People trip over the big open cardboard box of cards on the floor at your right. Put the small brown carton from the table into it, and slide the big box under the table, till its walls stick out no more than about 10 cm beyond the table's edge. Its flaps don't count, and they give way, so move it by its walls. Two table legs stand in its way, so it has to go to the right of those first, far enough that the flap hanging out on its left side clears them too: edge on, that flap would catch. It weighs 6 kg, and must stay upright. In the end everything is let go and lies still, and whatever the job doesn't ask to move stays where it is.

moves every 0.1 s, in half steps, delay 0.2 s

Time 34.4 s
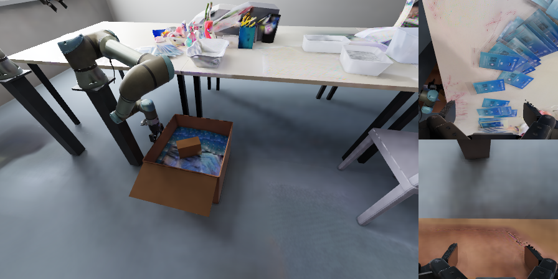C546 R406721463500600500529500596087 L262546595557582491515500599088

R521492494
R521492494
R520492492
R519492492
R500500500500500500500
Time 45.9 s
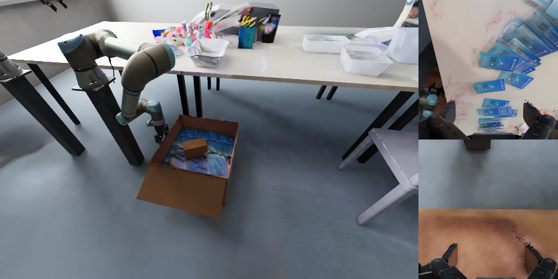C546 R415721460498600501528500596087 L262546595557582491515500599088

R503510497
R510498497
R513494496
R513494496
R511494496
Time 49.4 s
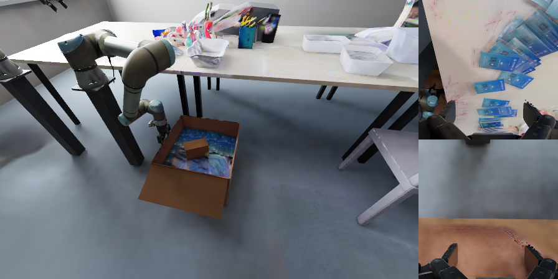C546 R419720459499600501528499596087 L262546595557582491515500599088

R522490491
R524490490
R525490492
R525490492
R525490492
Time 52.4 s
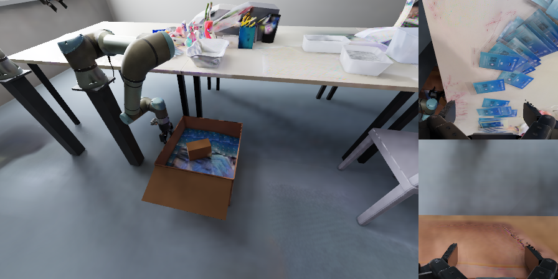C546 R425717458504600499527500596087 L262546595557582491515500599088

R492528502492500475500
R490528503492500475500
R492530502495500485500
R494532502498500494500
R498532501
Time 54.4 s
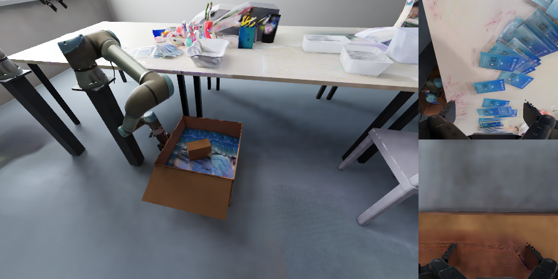C546 R421743458524597492527501596087 L262546595557582491515500599088

R496534501
R496532501
R498522501
R498522501
R498524499
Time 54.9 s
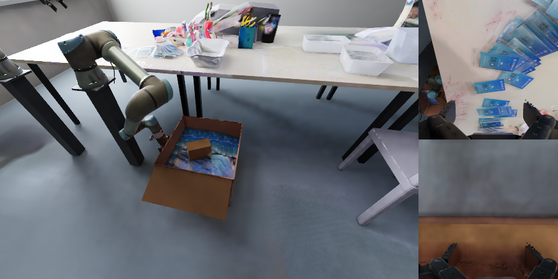C546 R420750458524597492527501596087 L262546595557582491515500599088

R496532499
R498532499
R496534501
R498534501
R498522501
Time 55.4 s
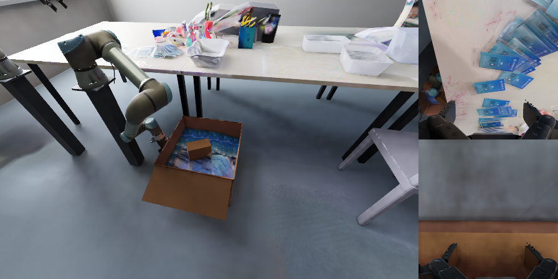C546 R420756458524597492527501596087 L262546595557582491515500599088

R506508498
R510500497
R515498495
R517496495
R519492494
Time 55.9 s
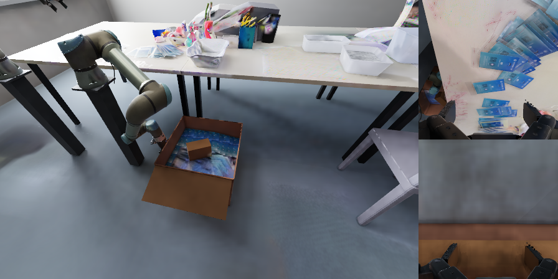C546 R420760458524597493527500596087 L262546595557582491515500599088

R520490492
R522490491
R524490489
R526488488
R526488488
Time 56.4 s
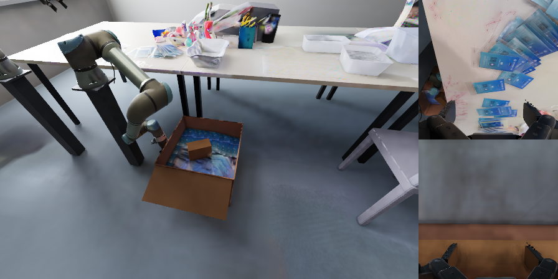C546 R421759459523597493527500596087 L262546595557582491515500599088

R500500500500500500500
R500500500
R483508505
R489506504
R494502502
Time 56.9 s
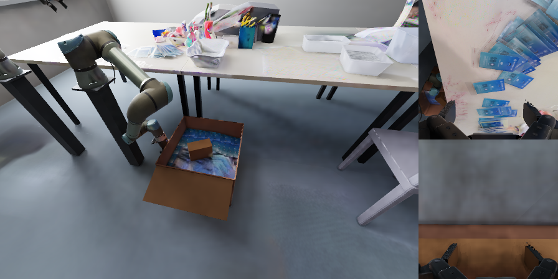C546 R421759459523597493527500596087 L262546595557582491515500599088

R502500499
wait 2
R506498498
R511496496499500496500
R513494496
R513494496
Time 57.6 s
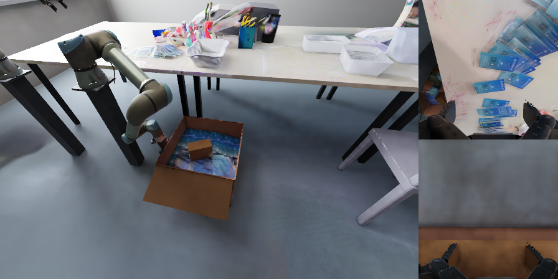C546 R420759459523597493527500596087 L262546595557582491515500599088

R510496497
R511496496
R510496497
R510494497
R513492496
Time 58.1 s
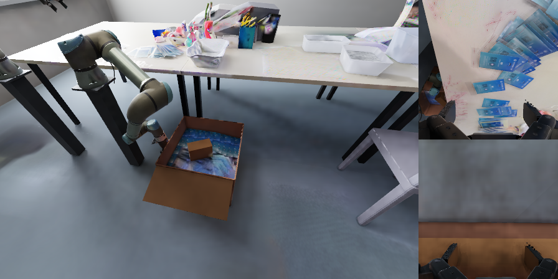C546 R422759458524597493527500596087 L262546595557582491515500599088

R515492493
R519492492
R522492491
R524490490
R524490490
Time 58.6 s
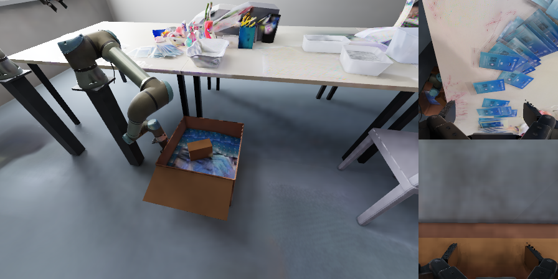C546 R422758459523597493527500596087 L262546595557582491515500599088

R526488488
R526490488
R526490488
R524490490
R526488490
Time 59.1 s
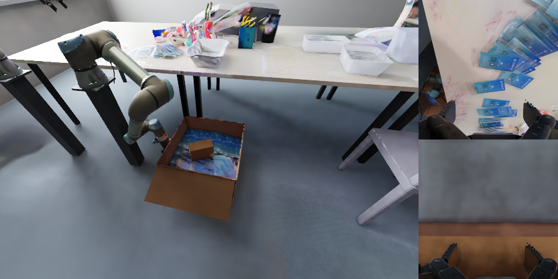C546 R424757458523597493527500596088 L262546595557582491515500599088

R526488488
R524490489
R524490489
R524490490
R526488490
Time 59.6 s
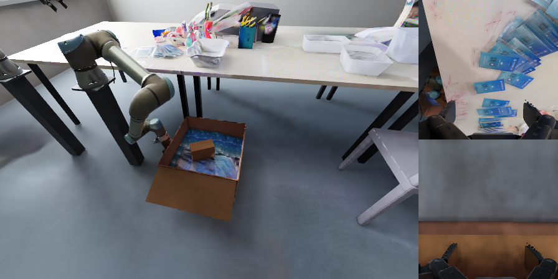C546 R427756458523597493527500596088 L262546595557582491515500599088

R526488490
R526488488
R526490488
R526490488
R526490490
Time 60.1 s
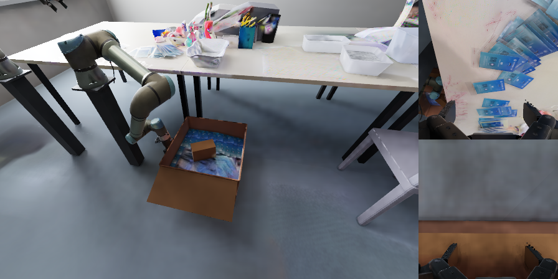C546 R429755457523597493527500596088 L262546595557582491515500599088

R526488490
R526488490499498496500
R526488488
R526490490
R500500500500500500500
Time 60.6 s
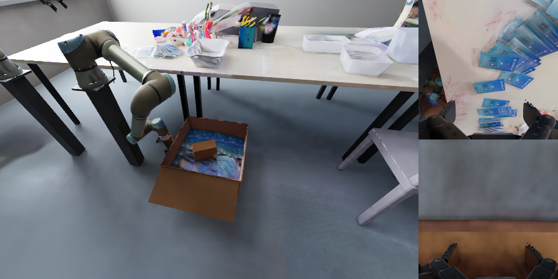C546 R431754457523597494527500596088 L262546595557582491515500599088

R500500500
R485506505
R489506504
R494504500
R502500499
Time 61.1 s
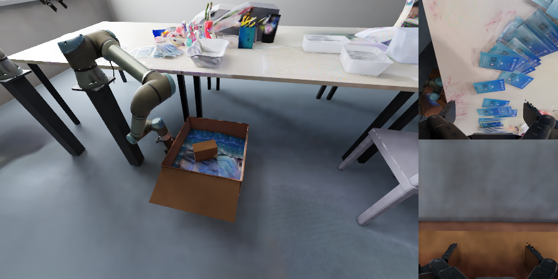C546 R430754457523597494527500596087 L262546595557582491515500599088

hold
R506498498
R511496496499500496500
R513494496
R513494496
R508496498
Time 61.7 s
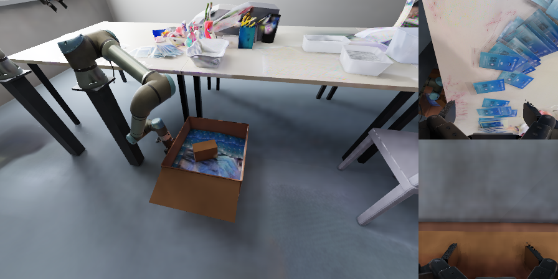C546 R431754457524597493527500596087 L262546595557582491515500599088

R510496497
R510494497
R511494496
R513492496
R517492495
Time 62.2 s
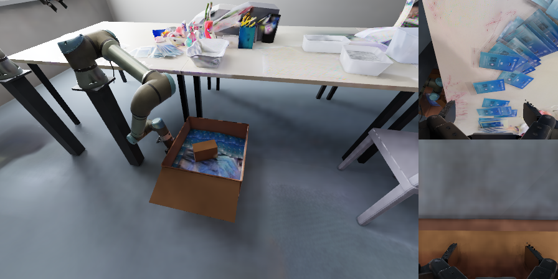C546 R432754456524597494527500596087 L262546595557582491515500599088

R521492494
R523490493
R525490492
R526488490
R526490490
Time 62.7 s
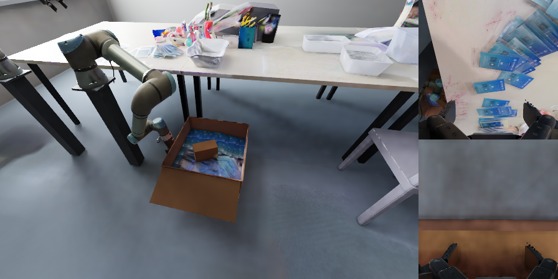C546 R433753456523597494527500596088 L262546595557582491515500599088

R526488490
R526490490
R526488490
R524490490
R500500500500500500500
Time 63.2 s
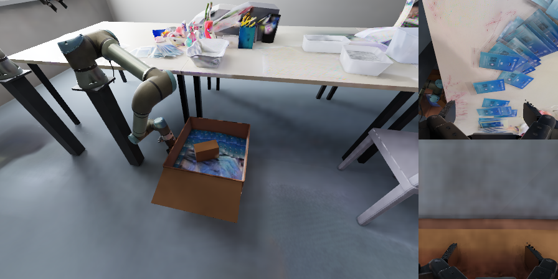C546 R435752456523597494527500596088 L262546595557582491515500599088

R500500500
R484506503
R490506503
R494504502
R500500500
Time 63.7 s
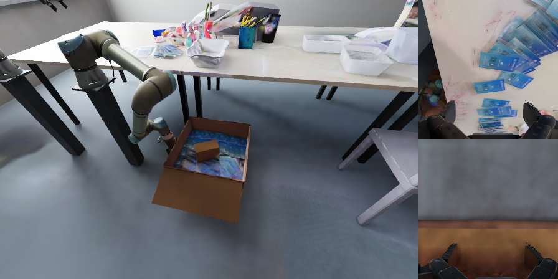C546 R434753456523597494527500596087 L262546595557582491515500599088

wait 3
R504498499499500498500
R510496497499500496500
R511496496
R511496496
R510496497
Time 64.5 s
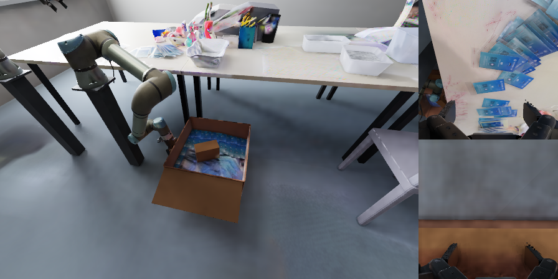C546 R435752456524597494527500596087 L262546595557582491515500599088

R511494496
R510494497
R511494496
R513494496
R515492495
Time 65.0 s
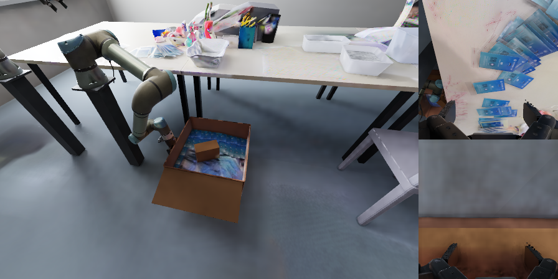C546 R436752456524597494527500596087 L262546595557582491515500599088

R519492494
R521490494
R522490491
R524488490
R524488490
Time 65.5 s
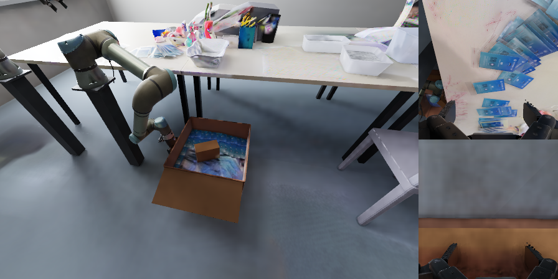C546 R436752456523597494527499596088 L262546595557582491515500599088

R524488490
R524488490
R524488490
R524488490
R524488490
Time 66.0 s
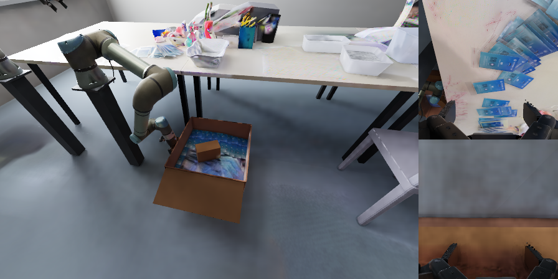C546 R438751456523597494527499596088 L262546595557582491515500599088

R500500500500500500500
R500500500
R484508503
R490504501
R492504502
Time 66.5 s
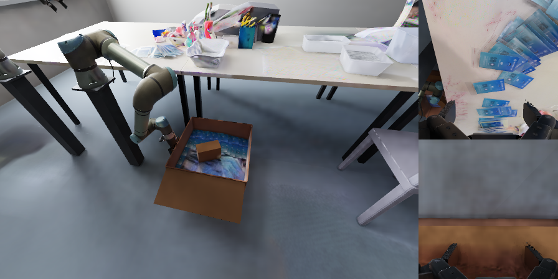C546 R438750456523597494527499596087 L262546595557582491515500599088

hold
hold
R506498498499500498500
R510496497497498497500
R511496496
